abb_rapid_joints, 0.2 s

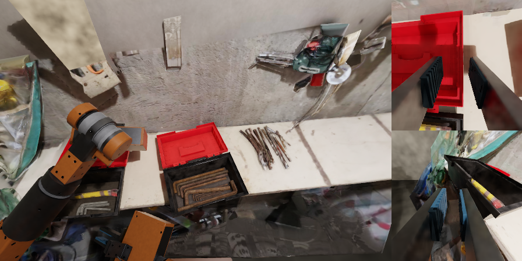R joints 83 -115 -93 -84 52 60 -106, 310 136 57, 37 89 -28, 93 -32 21, 14. L joints -116 -110 132 -86 18 108 -40, 550 137 73, 36 15 -92, 5 -99 -14, 29. Camera 253 -85 566, 59 -1 -81, -1 -100 0
T_ROB_R: MoveAbsJ [82.6,-115.4,-93.1,-84.0,51.9,60.0,-106.5], vmax, fine, tool0;
T_ROB_R: g_MoveTo 13.8;
T_ROB_L: MoveAbsJ [-115.8,-109.6,131.6,-86.4,18.4,108.4,-39.5], vmax, fine, tool0;
T_ROB_L: g_MoveTo 29.0;

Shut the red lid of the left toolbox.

T_ROB_R: MoveAbsJ [83.0,-115.2,-93.4,-83.5,52.0,60.0,-106.2], vmax, fine, tool0;
T_ROB_R: g_MoveTo 12.1;
T_ROB_L: MoveAbsJ [-115.9,-109.4,131.4,-86.2,18.1,108.1,-39.2], vmax, fine, tool0;
